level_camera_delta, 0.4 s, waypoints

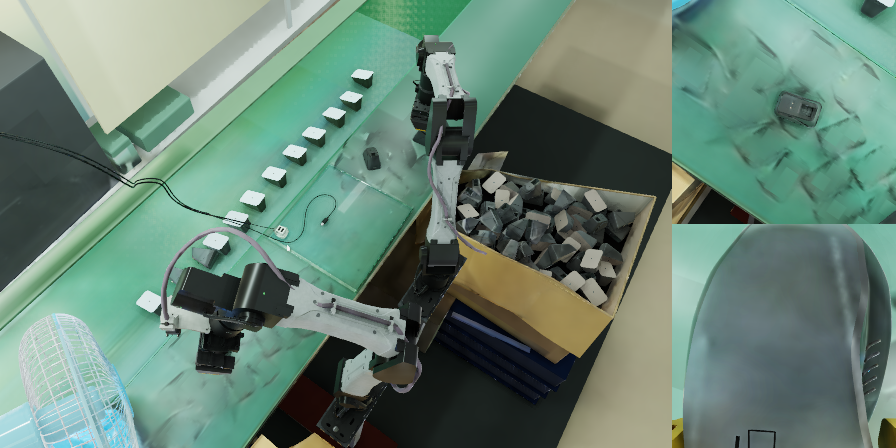R 247 1060 982, 7 99 11, -29 12 -95, 64. L -223 854 287, -47 88 6, 2 -6 100, 93. Camera 1167, 0 86 51, 100 0 0

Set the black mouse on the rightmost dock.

R496520498498498504494 L500500500500500500501
